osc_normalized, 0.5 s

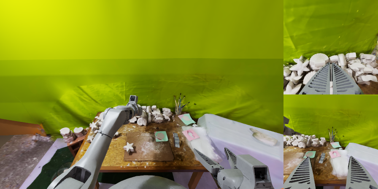R 330 -264 209, 93 0 -38, 1 -100 3, 119. L 741 43 126, 82 -22 -52, -23 -97 4, 3. Base. Camera 34 23 661, 86 0 -50, 0 -100 -1

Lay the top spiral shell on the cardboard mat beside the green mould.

[0.000, 0.000, 0.000, 0.000, 0.000, 0.000, -0.99, -0.050, 0.018, -0.042, 0.012, 0.002, -0.010, 0.31, 0.000, 0.000, 0.000]
